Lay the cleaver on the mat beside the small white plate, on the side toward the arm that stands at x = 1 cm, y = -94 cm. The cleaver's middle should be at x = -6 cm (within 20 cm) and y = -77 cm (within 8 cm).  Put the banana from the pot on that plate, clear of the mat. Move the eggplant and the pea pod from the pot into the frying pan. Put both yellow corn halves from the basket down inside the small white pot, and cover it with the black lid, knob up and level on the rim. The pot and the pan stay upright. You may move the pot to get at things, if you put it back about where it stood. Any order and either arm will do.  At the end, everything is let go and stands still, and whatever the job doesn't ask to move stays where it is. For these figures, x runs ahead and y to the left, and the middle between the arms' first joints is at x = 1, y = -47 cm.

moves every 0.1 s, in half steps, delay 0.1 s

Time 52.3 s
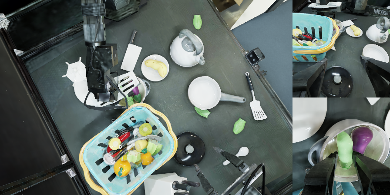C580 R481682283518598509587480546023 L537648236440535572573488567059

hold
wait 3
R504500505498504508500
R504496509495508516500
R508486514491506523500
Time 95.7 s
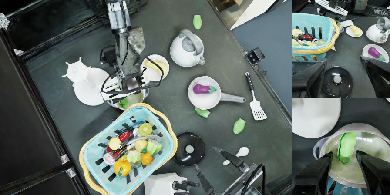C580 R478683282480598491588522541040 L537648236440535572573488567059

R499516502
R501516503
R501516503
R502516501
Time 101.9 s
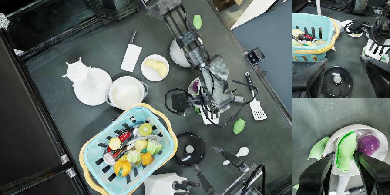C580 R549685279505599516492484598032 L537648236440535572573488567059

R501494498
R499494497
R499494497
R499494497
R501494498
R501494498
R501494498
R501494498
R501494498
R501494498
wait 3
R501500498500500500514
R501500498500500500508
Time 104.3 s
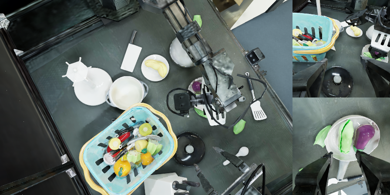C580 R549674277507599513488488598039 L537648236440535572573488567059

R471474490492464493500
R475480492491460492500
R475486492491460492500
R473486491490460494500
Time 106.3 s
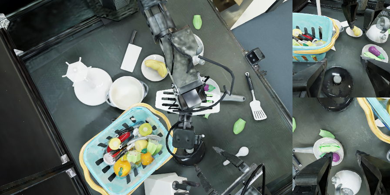C580 R528654267517598490402518509039 L537648236440535572573488567059

R472488488486460503500
R472488488486460503500
R469488489485460505500
R469490486485460505500
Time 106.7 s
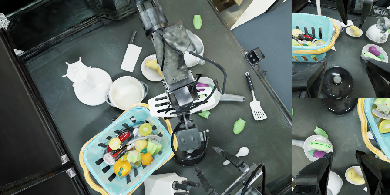C580 R523651265518597485403515481039 L537648236440535572573488567059

R469490486484462507500
R470492487484462507500
R472492488484460507500
R467494485486462508500
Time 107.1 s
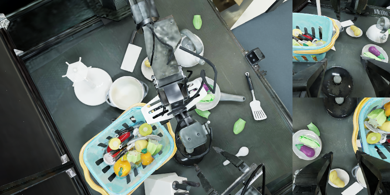C580 R519647263518596479411507455039 L537648236440535572573488567059

R463496485488464509500
R447504475492478505500
R434510466499492502500
R422514458
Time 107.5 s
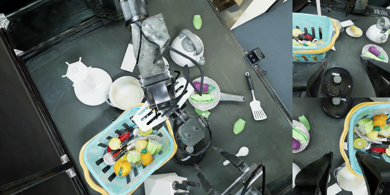C580 R511645259518595475422498437039 L537648236440535572573488567059

R443518466
R446530470506502506500
R442536468508502514500
R433542465512502519500
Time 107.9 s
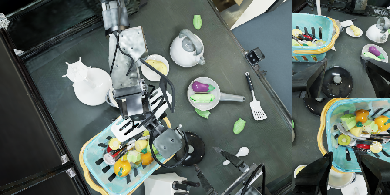C580 R500646254515596475422497438039 L537648236440535572573488567059

R445536472510504515500
R445538472510502515500
R443540471511502516500
R443542471513502517500
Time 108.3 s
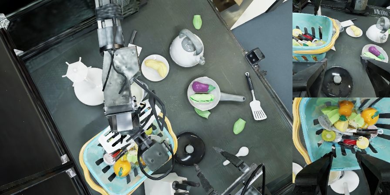C580 R490650249505598480421491439039 L537648236440535572573488567059

R447540475512502514500
R465532481508500510500
R471530485508500507500
R477530488509500505500
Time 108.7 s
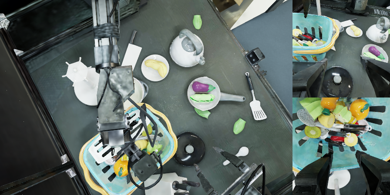C580 R482653245497599485422488439039 L537648236440535572573488567059

R477530491509500505500
R477528491507502504500
R479526492507502504500
R482524491507500504500
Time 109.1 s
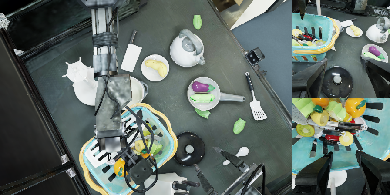C580 R478655244493599488422487439039 L537648236440535572573488567059

R484526492507500504500
R484524492505500503500
R487522495
R491520495
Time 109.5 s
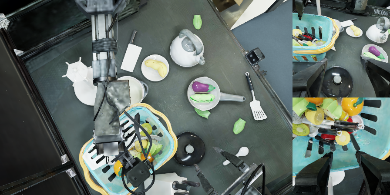C580 R476657243491599490422486438039 L537648236440535572573488567059

R495518497
R495518497
R497518498
R497518498
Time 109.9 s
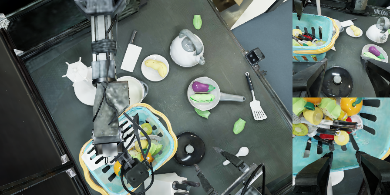C580 R476657243491599490422486438039 L537648236440535572573488567059

R497512498
R498506499
hold
hold
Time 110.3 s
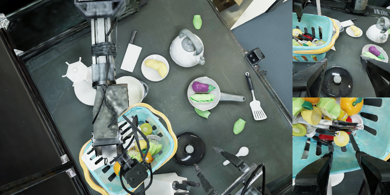C580 R475659243491599491422487438039 L537648236440535572573488567059

hold
R499530502503500499512
R497552505504500500512
R496550507504500500507
R494548506
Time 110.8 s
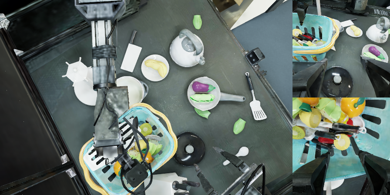C580 R475663243491599491422487438050 L537648236440535572573488567059

R495546504
R492546505
R494532506
R494526506
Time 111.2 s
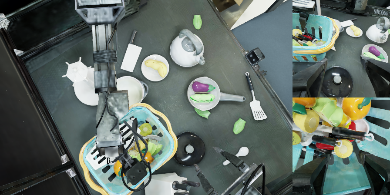C580 R475670242491599491423488438050 L537648236440535572573488567059

R496526507
R496528507
R496526507
R496526507
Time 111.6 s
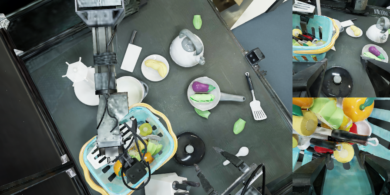C580 R474673242491599491423488438050 L537648236440535572573488567059

R496520507
R498512503
R497502501501500503500
hold
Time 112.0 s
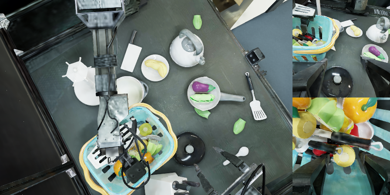C580 R474676242491599492423488438050 L537648236440535572573488567059

hold
hold
hold
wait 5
R500498500500502500460
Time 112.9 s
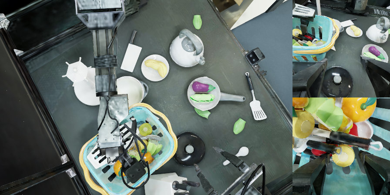C580 R473676242490599492423487438051 L537648236440535572573488567059

R500498500500500500460
R498498499500500500463
R501498498498500499469
R500500500500500500469
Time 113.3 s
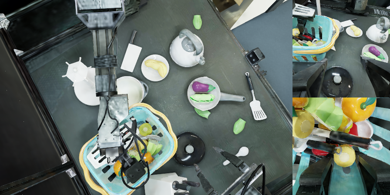C580 R473676242490599492422487438032 L537648236440535572573488567059

R502500501501500498470
hold
hold
hold
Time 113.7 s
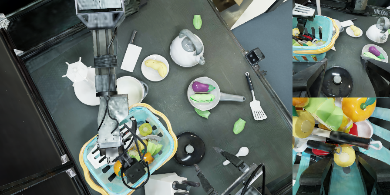C580 R473676242490599492422487438032 L537648236440535572573488567059

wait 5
R501484498497500501490
R501468498
R503452499
R503442499
R506422501493500500490
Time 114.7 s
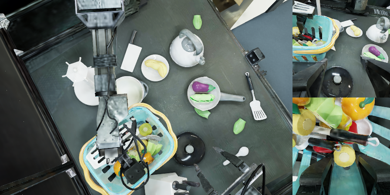C580 R474673242490599493422488439032 L537648236440535572573488567059

R510408503493498500490
R533394515488498488490
R553388529481498477490
R569386541476496470490
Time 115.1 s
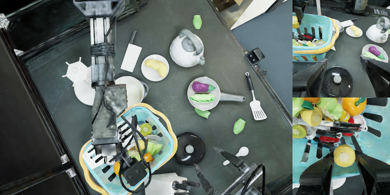C580 R476659244495599489421489439032 L537648236440535572573488567059

R579390547477496465490
R571416556481496470490
R558440563487496476490
R545458564490498482490
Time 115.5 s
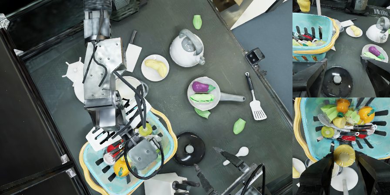C580 R488642252513596477421497439032 L537648236440535572573488567059

R526484569493502491490
R512508577497508498490
R505526582499510502490
R502522559501508503490
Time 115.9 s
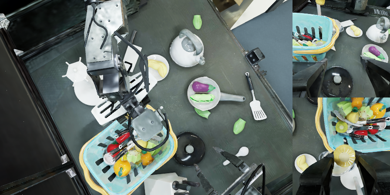C580 R492640264518595473419499441032 L537648236440535572573488567059

R491534550500514507490
R482550550499522509490
R476562556498524511490
R485546540499516509490
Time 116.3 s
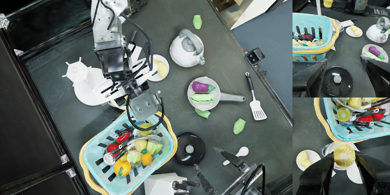C580 R490645274512595471414496450032 L537648236440535572573488567059

R484548539499518509490
R478558545498524511490
R475566553498526511490
R474570552497526512490
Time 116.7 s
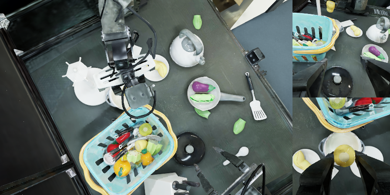C580 R487652280504595469408492461032 L537648236440535572573488567059

R474572552497526512490
R475566546497522512490
R481572533501514510490
R483576520503508507490
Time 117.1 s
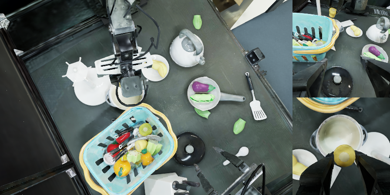C580 R482664288493594467403486480032 L537648236440535572573488567059

R487560513504504505490
R490558506504502505490
R492556502505500503490
R491554499
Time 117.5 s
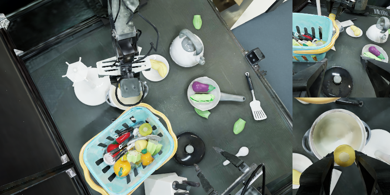C580 R481672289490594466403484483032 L537648236440535572573488567059

R492544502
R490538501
R492536502
R492534502
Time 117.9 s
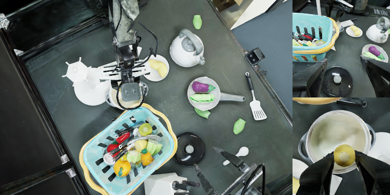C580 R481677287490594467403484482031 L537648236440535572573488567059

R493532500
R492530498502500501490
R493530496
R492526498
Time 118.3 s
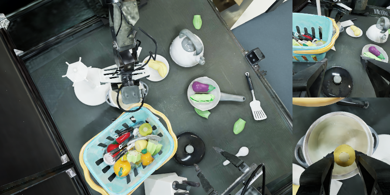C580 R480680286491594466403484482031 L537648236440535572573488567059

R493522503
R494518506
R494514506
R494514506
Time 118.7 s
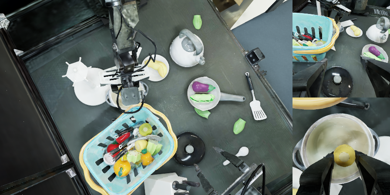C580 R480681285491594466403484482031 L537648236440535572573488567059

R494514506
R496512507
R497508505
R497506505
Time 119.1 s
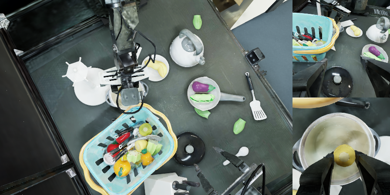C580 R480682285490594467403484482031 L537648236440535572573488567059

R498504503
R500502504
hold
hold
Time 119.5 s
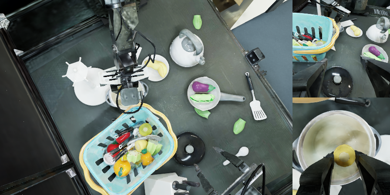C580 R480683286490594468403483482031 L537648236440535572573488567059

hold
hold
R501498498499500502514
R501498498500500500507
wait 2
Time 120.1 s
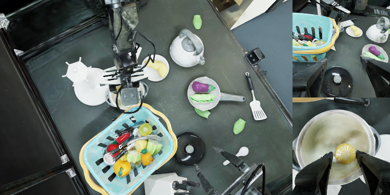C580 R479683286490594468403483483039 L537648236440535572573488567059

hold
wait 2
R504466500496500500500
R508434502494500499500
R519402504495496497500
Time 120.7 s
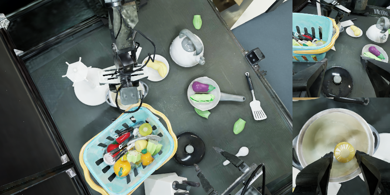C580 R479680287489594468403483483038 L537648236440535572573488567059

R528390503498490496500
R538404483502476492500
R541426466506466490500
R543434451508462486500
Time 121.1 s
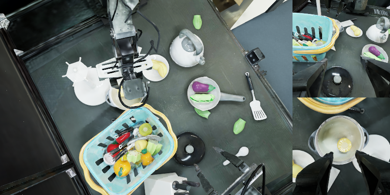C580 R484664286495594467405485472038 L537648236440535572573488567059

R542438446508464486500
R543438440506464485500
R543436435505462484500
R536452428504474486500
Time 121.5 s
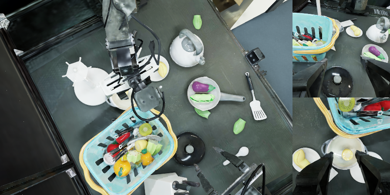C580 R492653277509596473415493448038 L537648236440535572573488567059

R530464422503484490500
R524476428501490494500
R515494428503494495500
R506512424505498496500
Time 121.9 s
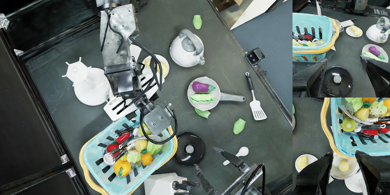C580 R496648266517596476421498439038 L537648236440535572573488567059

R499524420508500498500
R498514445
R489520452507500497500
R486528452508498495500
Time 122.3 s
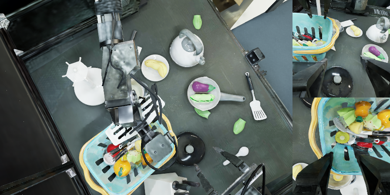C580 R497652254518597482422503438038 L537648236440535572573488567059

R482532452510500494500
R484526460508500495500
R489512472
R494508478503500495500
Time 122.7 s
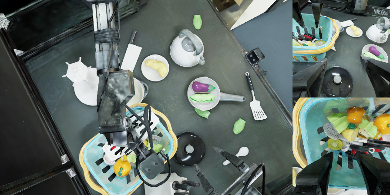C580 R494659247519597488422508438038 L537648236440535572573488567059

R495508481505500496500
R492508481
R493504484502498497500
R495502485
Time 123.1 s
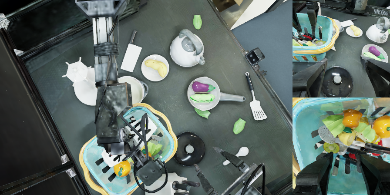C580 R493662244521597492422511438038 L537648236440535572573488567059

R495502485501500498500
R493500484
R496500488501500498500
R494494490
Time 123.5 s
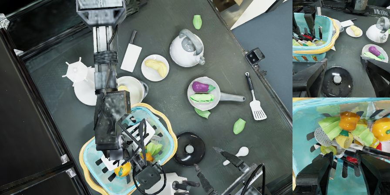C580 R493665242521598494423513438038 L537648236440535572573488567059

R497490493
R499486495
R500486496
R499486495
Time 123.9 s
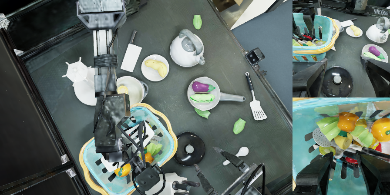C580 R492666242521598495423513438038 L537648236440535572573488567059

R500488496
R498490496
R497492498
R499494497
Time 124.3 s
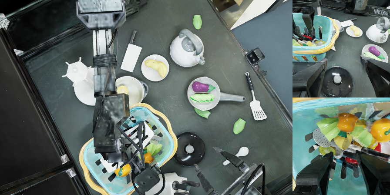C580 R492665241522597494423514438038 L537648236440535572573488567059

R501494498
R501494498
hold
hold
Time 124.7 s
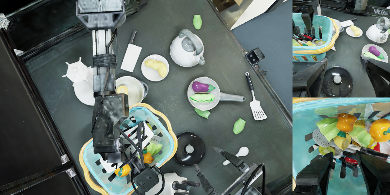C580 R492664241522597494423513438038 L537648236440535572573488567059

hold
R505526503500500500508
R509548505503500499508
R509546508503500499505
R509550508
R510554506
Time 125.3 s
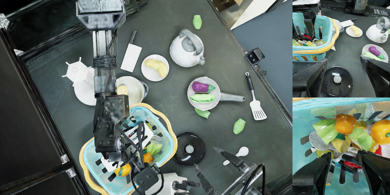C580 R492669241522597493422513438045 L537648236440535572573488567059

R515554506
R514544508506498501500
R514542508506498501500
R514540508
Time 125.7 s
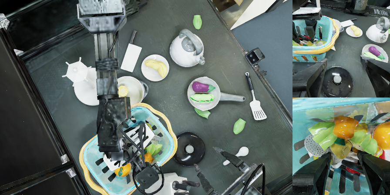C580 R493674240522597492422513438045 L537648236440535572573488567059

R510538506
R511538509
R511538509
R511536509
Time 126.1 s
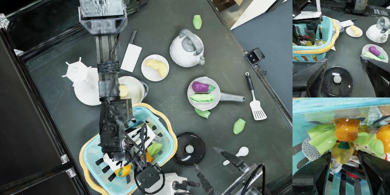C580 R494677240522597492422513438045 L537648236440535572573488567059

R510526506
R508518502503498499500
R508516502
R510516503
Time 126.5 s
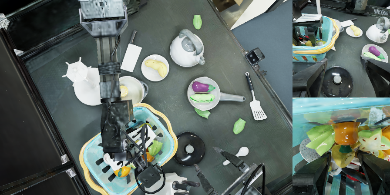C580 R494678240522597493422513438045 L537648236440535572573488567059

R507516504
R507516504
R509514505
R509512505
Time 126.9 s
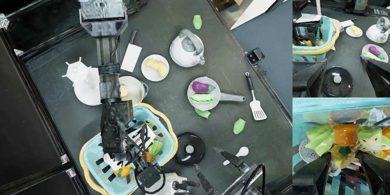C580 R494679240522597493423513438045 L537648236440535572573488567059

R509510505
R509510505
R507508504
R507508504502500501460
R507506504502500501460
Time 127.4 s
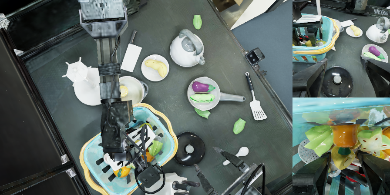C580 R494679240522597493423513438045 L537648236440535572573488567059

R504502505500500500468
R502502504500500500468
R501500503500500500468
hold
